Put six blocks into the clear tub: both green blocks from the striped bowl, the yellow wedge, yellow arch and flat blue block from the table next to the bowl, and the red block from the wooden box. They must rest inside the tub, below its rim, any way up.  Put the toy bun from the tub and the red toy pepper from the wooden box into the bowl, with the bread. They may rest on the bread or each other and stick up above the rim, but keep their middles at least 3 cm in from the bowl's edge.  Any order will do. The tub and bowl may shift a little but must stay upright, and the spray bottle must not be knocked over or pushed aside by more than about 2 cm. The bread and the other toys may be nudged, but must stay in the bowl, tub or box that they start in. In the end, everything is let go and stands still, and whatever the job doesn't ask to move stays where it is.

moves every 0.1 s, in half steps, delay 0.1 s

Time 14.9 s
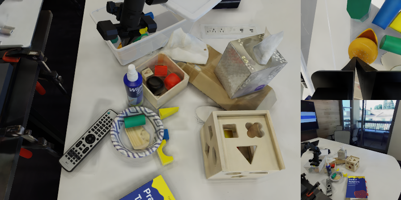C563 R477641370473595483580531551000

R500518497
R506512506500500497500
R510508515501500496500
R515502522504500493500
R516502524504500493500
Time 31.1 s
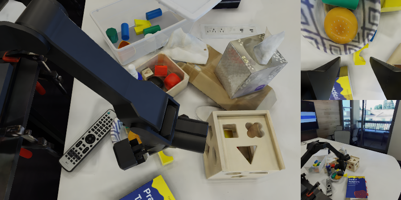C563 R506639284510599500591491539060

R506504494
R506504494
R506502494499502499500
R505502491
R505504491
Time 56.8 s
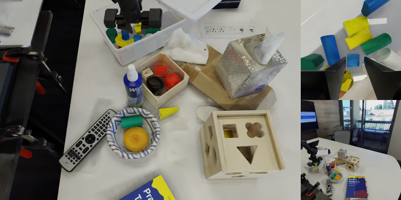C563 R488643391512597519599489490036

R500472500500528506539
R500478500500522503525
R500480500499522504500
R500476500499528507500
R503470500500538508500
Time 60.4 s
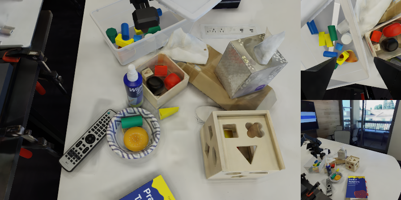C563 R493611367505600504515504401076

R481438309497602509500
R466446337499592507500
R461462376500572506500
R472478426500544503500
R487490471499518501500
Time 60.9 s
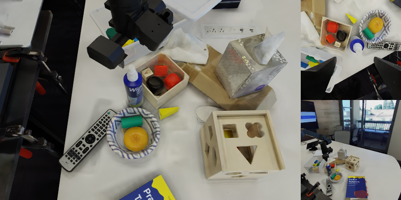C563 R488598327501600500442501418076

R497496497
R499498501
hold
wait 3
R504512496500504500500
R517544480500520500500
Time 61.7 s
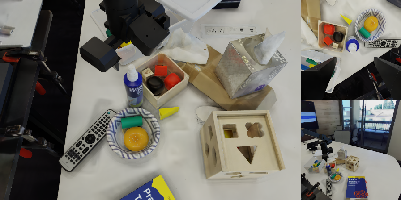C563 R487597326500600500439500421076

R526582458499540499500
R529614441496556499500
R523630430496564499500
R511634428496566499500
R499620432497560497500
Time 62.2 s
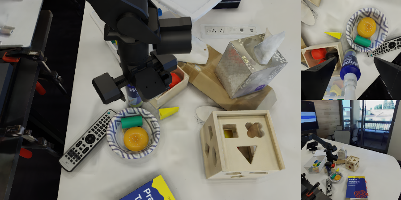C563 R492621313501600497412499452076

R492596445497550497500
R492560465497532497500
R497524483497514500500
R501504499
hold
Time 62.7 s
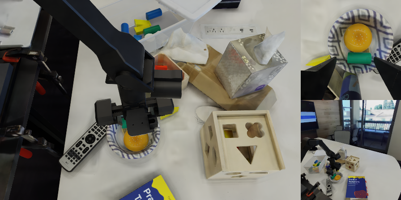C563 R490638304501600494402499480076

hold
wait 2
R492510500500500500494
R486518503499500499494
R480522506
R485516505
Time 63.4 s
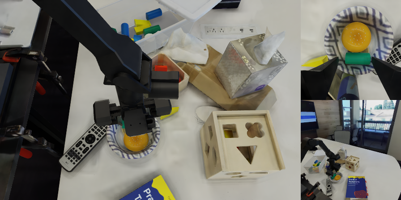C563 R489640304501600493402500480069

R493518499
R497524497
R500524497
R500522500
R501514504
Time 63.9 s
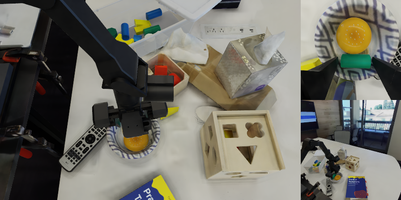C563 R487645304501600493402499480070

R500510508
R499504504500502500494
R499502501500502500494
R497502500500500500489
R499500501500500500489
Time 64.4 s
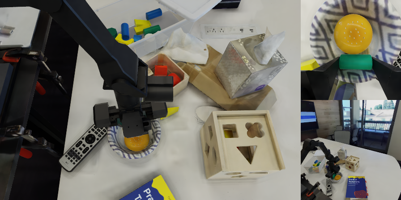C563 R487647305501600493402500481061

R499500501500500500489
R499500501500500500489
R499500499500500500489
R499500499500500500494
R500502500500500500494
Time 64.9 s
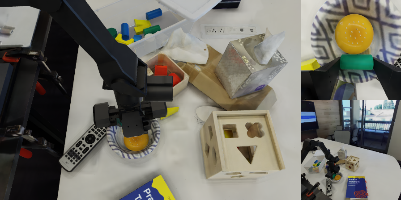C563 R487647305501600493402500481057

R500488500500500500494
R499476496500500500505
R497470497
R497480497
R500480497
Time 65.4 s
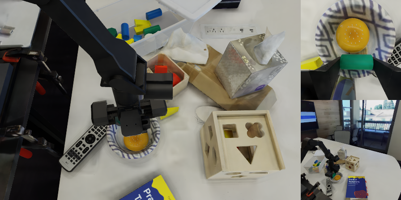C563 R487643305501600493402500481057

R500476497
R500470497
R500468497
R500478497
R499492499
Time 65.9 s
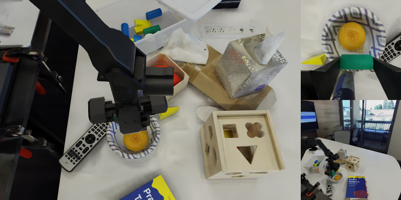C563 R486637304501600493402500481057

hold
hold
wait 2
R506488503500498500500
R511464508501490501500
R517428517501482501500
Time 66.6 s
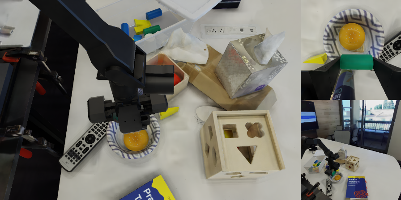C563 R487635304501600493402500480057

R516396524504476501500
R509376528504472501500
R501362531504468501500
R489362531504468501500
R479376527504472501500
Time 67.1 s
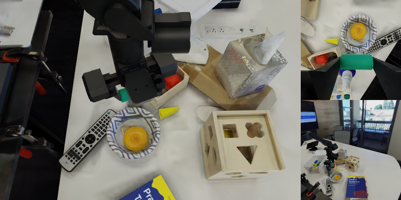C563 R489607311501600497409499458057

R476402522503478503500
R483438512501488501500
R493476504
R497496500
hold
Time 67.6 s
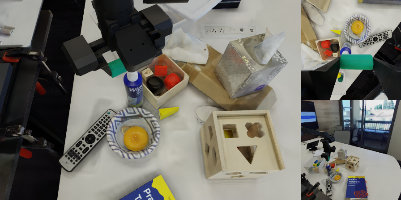C563 R486589314500600498416499446057

hold
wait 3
R504504510500492500500
R516518541501474499500
R530534581503452497500
R533554621503430497500
